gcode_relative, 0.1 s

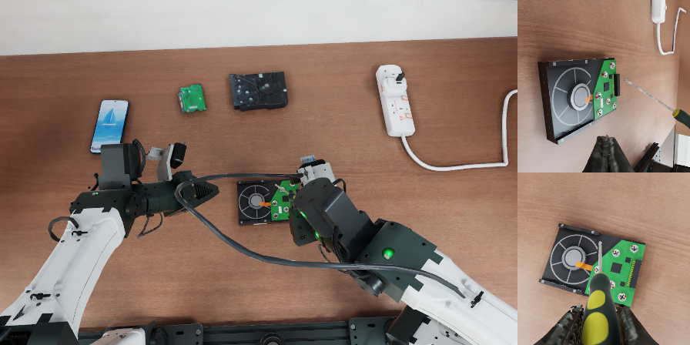R 242 -54 168, 55 28 -79, 28 -95 -14, 19. L 289 119 133, 27 -78 -56, -3 -59 81, 0. Camera 69 25 788, 36 0 -93, -4 -100 -1

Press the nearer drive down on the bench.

T1 G91 G1 X-0.1 Y3.2 Z1.6 A-0.2 B3.0 C-2.4 S0.0
T2 G91 G1 X-0.2 Y-4.5 Z-6.2 A1.2 B-2.6 C-2.5 S0.0
